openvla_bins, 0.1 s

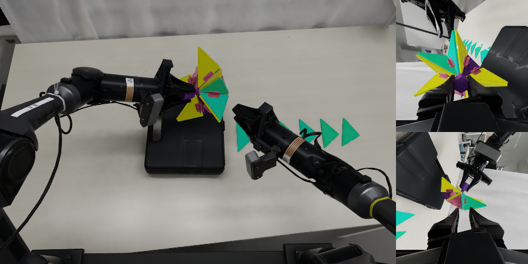R 92 -38 624, -67 -54 51, -20 -53 -82, 22. L -26 -91 678, 91 1 42, -34 63 70, 26. Camera 762, 4 -44 -90

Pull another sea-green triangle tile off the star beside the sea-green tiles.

128 128 128 128 128 128 57 128 128 128 128 128 128 0
